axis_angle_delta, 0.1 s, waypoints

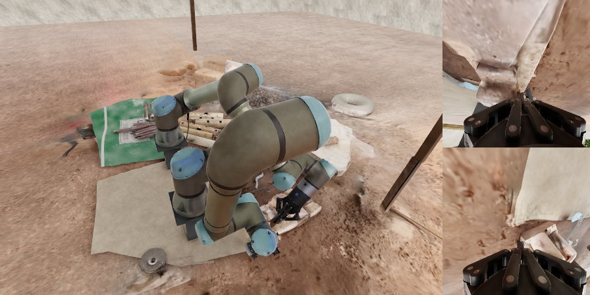R 281 -398 -154, 43 41 -80, -11 91 40, 0. L 327 -362 -109, -68 -8 -73, 19 -98 -7, 0. Camera -105 -828 732, 29 74 -60, 93 -36 0

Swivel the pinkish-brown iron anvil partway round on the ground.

right position: -0.1 0.5 0.0; rotation: 0.91 0.09 -0.40 0.7
left position: 0.0 0.3 0.0; rotation: 0.74 -0.20 -0.64 0.2; gripper: 0.0
